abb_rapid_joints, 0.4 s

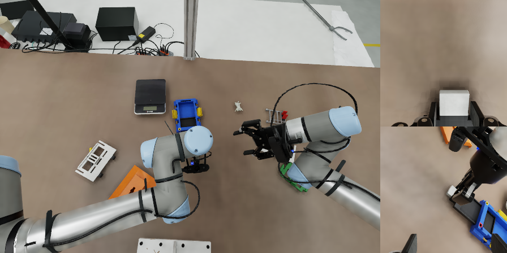R joints 46 -71 84 -13 134 -50, 447 -222 141, 1 71 -71, 65 53 54, 88. L joints -24 -149 -66 -100 -94 -263, 449 -50 15, 17 2 -99, -15 99 0, 44. Camera 255 -28 725, 40 -1 -92, 4 -100 3
T_ROB_R: MoveAbsJ [46.0,-71.5,83.9,-12.5,134.0,-50.3], vmax, fine, tool0;
T_ROB_R: g_MoveTo 87.6;
T_ROB_L: MoveAbsJ [-24.2,-148.8,-66.1,-100.0,-93.7,-262.5], vmax, fine, tool0;
T_ROB_L: g_MoveTo 44.4;

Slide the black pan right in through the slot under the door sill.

T_ROB_L: MoveAbsJ [-25.4,-149.6,-64.3,-100.9,-94.5,-261.7], vmax, fine, tool0;
T_ROB_L: g_MoveTo 44.2;
